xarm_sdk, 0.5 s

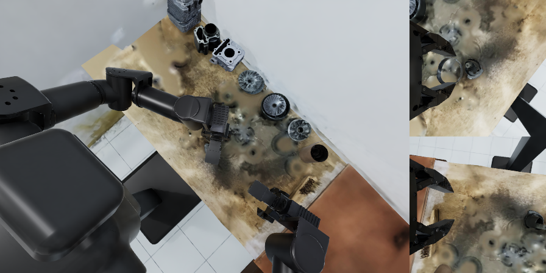R 348 -371 138, -1 0 -100, 98 21 0, 70. L 382 -46 101, 0 0 -100, -59 81 0, 69. Camera 242 -123 912, 13 13 -98, 74 -67 1
right.set_servo_cartesian([347.9, -370.9, 138.2, -179.7, -0.3, 102.0])
right.set_gripper_position(575)
left.set_servo_cartesian([381.6, -46.3, 100.9, -179.8, -0.1, -144.0])
left.set_gripper_position(567)

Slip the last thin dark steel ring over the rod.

right.set_gripper_position(579)
left.set_servo_cartesian([355.8, -64.3, 92.4, -179.8, 0.3, -144.3])
left.set_gripper_position(389)
